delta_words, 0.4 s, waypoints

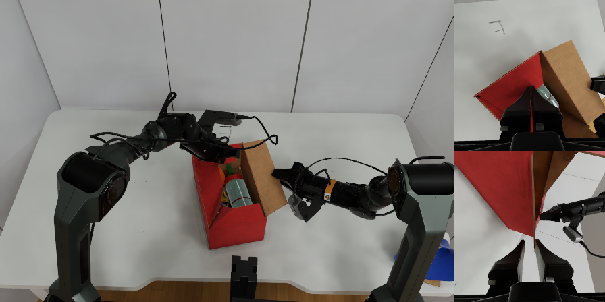R 133 847 580, -80 30 52, -36 -93 -2, 20. L -16 847 638, 40 88 26, 88 -28 -39, 0. Camera 980, 0 79 62, 100 0 0

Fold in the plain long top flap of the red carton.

R right 35 up 14 near 19 tipnear 2 tipleft 2 open 1 L left 27 up 36 near 20 tipnear 1 cw 2 tipleft 1
